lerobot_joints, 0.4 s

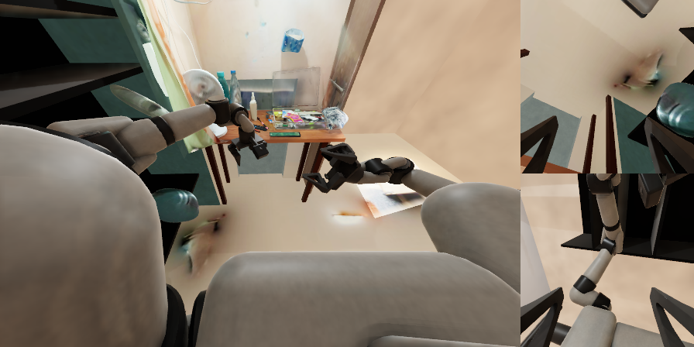R joints -4 74 -10 -125 134 66 -39, 362 -86 205, -4 95 30, -1 30 -95, 89. L joints -59 41 -50 -94 -20 -19 -90, 530 109 90, -1 0 -100, -54 84 1, 89. Torso joints 560. Base. Camera 64 62 461, 72 0 -70, 0 -100 0
{"right_j1.pos": -4.1, "right_j2.pos": 74.1, "right_j3.pos": -10.0, "right_j4.pos": -125.0, "right_j5.pos": 133.9, "right_j6.pos": 66.1, "right_j7.pos": -39.1, "right_grip.pos": 99, "left_j1.pos": -59.1, "left_j2.pos": 40.6, "left_j3.pos": -50.2, "left_j4.pos": -94.4, "left_j5.pos": -20.2, "left_j6.pos": -18.6, "left_j7.pos": -90.3, "left_grip.pos": 99, "t1.pos": 560.0, "forward.pos": 0.0, "left.pos": 0.0, "turn_left.pos": 0.0}

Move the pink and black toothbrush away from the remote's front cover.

{"right_j1.pos": -4.1, "right_j2.pos": 74.1, "right_j3.pos": -9.9, "right_j4.pos": -125.0, "right_j5.pos": 133.9, "right_j6.pos": 66.1, "right_j7.pos": -39.0, "right_grip.pos": 99, "left_j1.pos": -59.1, "left_j2.pos": 40.6, "left_j3.pos": -50.2, "left_j4.pos": -94.4, "left_j5.pos": -20.2, "left_j6.pos": -18.6, "left_j7.pos": -90.4, "left_grip.pos": 99, "t1.pos": 560.0, "forward.pos": 19.9, "left.pos": -3.5, "turn_left.pos": 0.0}
